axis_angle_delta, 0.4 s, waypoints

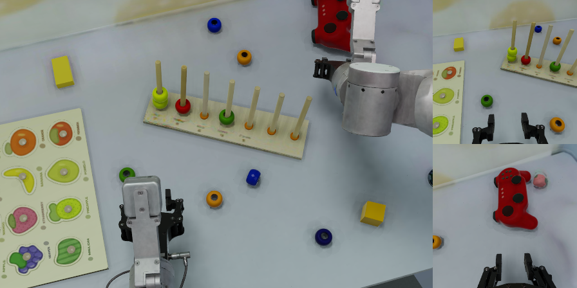R 542 -287 75, 63 -24 -74, -36 -93 0, 33. L 396 66 75, 85 -15 -51, -18 -98 -1, 41. Camera 131 44 842, 39 -12 -91, -28 -96 0

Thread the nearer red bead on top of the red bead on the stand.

right position: 0.0 0.0 0.0; gripper: 3.2
left position: -6.5 2.2 -1.1; rotation: 0.25 0.69 -0.68 0.4; gripper: 4.2
